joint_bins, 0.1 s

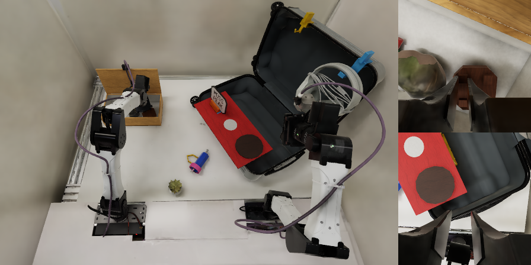R joints -9 53 82 -74 -8 -7, 193 -316 307, 71 2 -71, 3 -100 0, 29. L joints -8 127 96 -30 -17 -26, 511 265 40, 52 22 -83, 39 -92 -1, 13. Camera -180 5 950, 52 -2 -86, -2 -100 2

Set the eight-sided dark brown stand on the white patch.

128 128 128 128 128 128 89 128 126 134 121 128 128 0
